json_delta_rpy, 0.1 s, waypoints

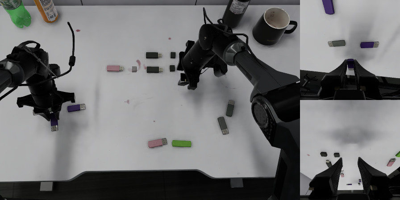R 395 -114 56, 0 25 -97, -100 1 0, 42. L 270 256 55, -27 1 -96, 12 -99 -4, 19. Camera 0 -1 852, 37 -2 -93, 0 -100 2

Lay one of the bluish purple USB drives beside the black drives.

{"right": {"position": {"x": 0.2, "y": 0.3, "z": 0.2}, "rotation": {"roll": -0.1, "pitch": 0.1, "yaw": -0.1}}, "left": {"position": {"x": 18.1, "y": -30.3, "z": 5.9}, "rotation": {"roll": 0.8, "pitch": -2.8, "yaw": 8.3}, "grip": 0.07}}
